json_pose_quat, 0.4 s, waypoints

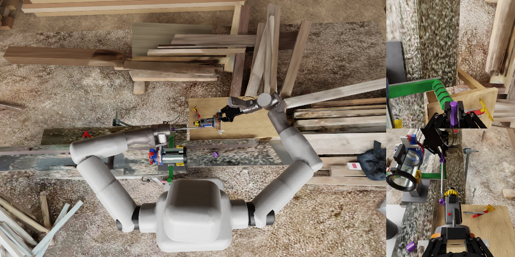R 477 -156 283, -4 80 -60, 100 4 0, 26. L 434 139 214, 36 3 -93, 93 4 36, 11. Camera 55 -8 1349, 32 0 -95, -3 -100 -1
{"right": {"position": [0.477, -0.156, 0.283], "rotation": [0.323, -0.620, -0.646, -0.306], "gripper": 0.026}, "left": {"position": [0.434, 0.139, 0.214], "rotation": [0.123, 0.678, 0.712, 0.139], "gripper": 0.011}}

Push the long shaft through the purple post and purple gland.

{"right": {"position": [0.476, -0.156, 0.283], "rotation": [0.324, -0.620, -0.646, -0.306], "gripper": 0.000}, "left": {"position": [0.434, 0.127, 0.214], "rotation": [0.123, 0.677, 0.711, 0.143], "gripper": 0.000}}
